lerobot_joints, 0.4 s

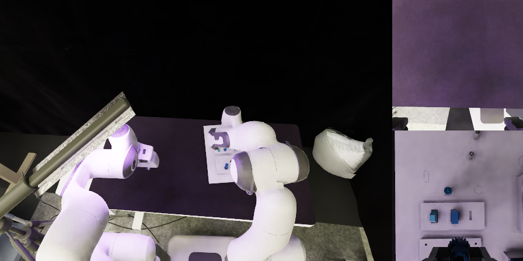R joints 5 21 3 -124 -4 146 52, 564 -174 120, 1 -1 -100, 7 -100 2, 14. L joints -1 -39 0 -159 1 120 46, 328 243 305, 0 1 -100, -5 -100 -1, 78. Camera -102 -42 1215, 56 3 -83, 2 -100 -3
{"right_j1.pos": 5.2, "right_j2.pos": 21.5, "right_j3.pos": 2.8, "right_j4.pos": -123.9, "right_j5.pos": -3.5, "right_j6.pos": 146.1, "right_j7.pos": 51.7, "right_grip.pos": 18, "left_j1.pos": -0.9, "left_j2.pos": -38.9, "left_j3.pos": -0.4, "left_j4.pos": -158.6, "left_j5.pos": 0.7, "left_j6.pos": 119.6, "left_j7.pos": 45.9, "left_grip.pos": 100}

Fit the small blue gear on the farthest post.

{"right_j1.pos": 3.0, "right_j2.pos": 35.3, "right_j3.pos": 2.8, "right_j4.pos": -102.3, "right_j5.pos": -2.8, "right_j6.pos": 137.8, "right_j7.pos": 47.5, "right_grip.pos": 0, "left_j1.pos": -0.9, "left_j2.pos": -38.9, "left_j3.pos": -0.4, "left_j4.pos": -158.6, "left_j5.pos": 0.7, "left_j6.pos": 119.6, "left_j7.pos": 45.9, "left_grip.pos": 100}
